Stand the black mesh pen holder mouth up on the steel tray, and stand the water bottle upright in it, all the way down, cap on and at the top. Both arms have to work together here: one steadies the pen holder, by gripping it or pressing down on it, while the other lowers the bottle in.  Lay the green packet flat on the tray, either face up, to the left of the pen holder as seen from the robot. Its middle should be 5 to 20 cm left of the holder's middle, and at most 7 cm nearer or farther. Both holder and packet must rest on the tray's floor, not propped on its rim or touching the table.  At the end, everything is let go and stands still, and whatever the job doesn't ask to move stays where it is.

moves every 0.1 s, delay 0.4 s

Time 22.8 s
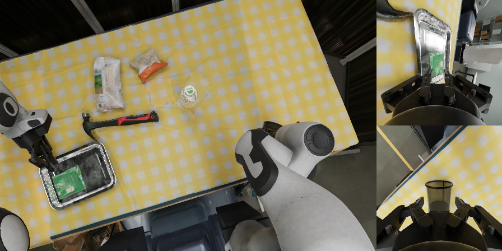C583 R576723266502600508407499538085e546575195 L388725243530567432527425439031e413604209

R500508499
R500505499
R501503499500500499470e503501503
R500502499500500499470
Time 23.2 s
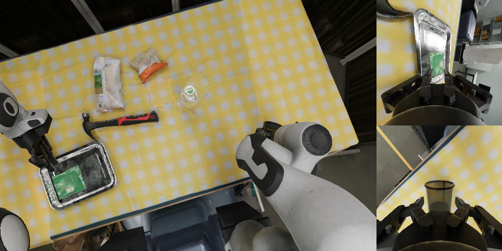C583 R576726266502600508407499538085e551575198 L388725243530567432527425439031e413604209

R500501499500500499473
R500500500500500500477
R500500500500500500477
R500500500500500500477
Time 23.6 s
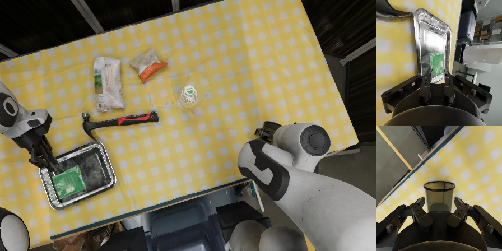C583 R576728267503600509407499537078e555575199 L388725243530567432527425439031e413604209

hold
hold
hold
hold
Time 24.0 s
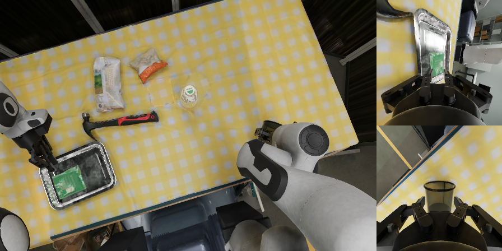C583 R575728267503600509407499537077e555575199 L388725243530567432527425439031e413604209

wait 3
R500499499 L503497501501500501500
R500498500 L506493503
R497486500500501501490 L510489504503500501500
R495476499 L511487504503500501500
R480473500502504506490e447501464 L515484506504500501500
R467478498503507509490 L519482508505500501500
R466492493502508511490 L523482509506500502505
R471496493501508510490 L523483508505500502505
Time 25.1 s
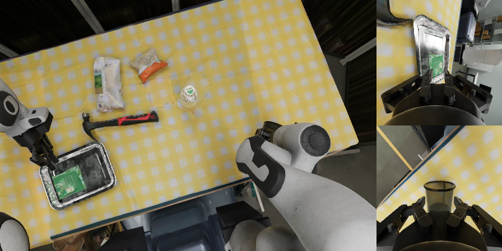C583 R576726266502600508407499538077e550575197 L390722245529568433527427437031e414601207

R467496495501508510490 L522486509505501502505
R465496495501508510490 L522487510505501501500
R465498493501508510490 L524488510505500501500
R466498494500508510490 L525488509505499501500
